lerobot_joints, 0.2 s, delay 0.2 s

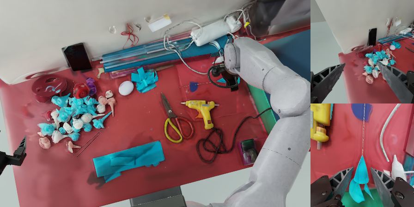R joints 2 -47 -54 -65 39 9 45, 438 -360 19, 0 0 -100, 100 -7 0, 42. L joints 139 -42 -135 -113 -39 28 -38, 359 397 203, 75 -31 -58, -40 -92 -2, 83. Camera 111 -6 1274, 23 -5 -97, -23 -97 0
{"right_j1.pos": 1.7, "right_j2.pos": -47.1, "right_j3.pos": -53.5, "right_j4.pos": -65.0, "right_j5.pos": 39.3, "right_j6.pos": 8.8, "right_j7.pos": 44.5, "right_grip.pos": 50, "left_j1.pos": 138.9, "left_j2.pos": -42.4, "left_j3.pos": -134.8, "left_j4.pos": -112.6, "left_j5.pos": -39.3, "left_j6.pos": 28.4, "left_j7.pos": -37.7, "left_grip.pos": 100}

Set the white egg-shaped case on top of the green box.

{"right_j1.pos": 11.6, "right_j2.pos": -42.6, "right_j3.pos": -52.2, "right_j4.pos": -77.4, "right_j5.pos": 43.1, "right_j6.pos": 22.5, "right_j7.pos": 45.0, "right_grip.pos": 51, "left_j1.pos": 138.9, "left_j2.pos": -42.4, "left_j3.pos": -134.8, "left_j4.pos": -112.6, "left_j5.pos": -39.3, "left_j6.pos": 28.4, "left_j7.pos": -37.7, "left_grip.pos": 100}
